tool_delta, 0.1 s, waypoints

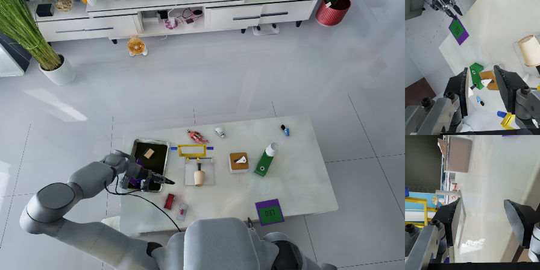R 269 1425 93, -19 24 95, 20 96 -20, 49. L -162 1115 253, 77 63 -10, -55 74 38, 27. Camera 1474, -1 91 42, 100 1 0

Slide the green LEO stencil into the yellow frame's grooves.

R531514464500506504494 L499500500500499500499
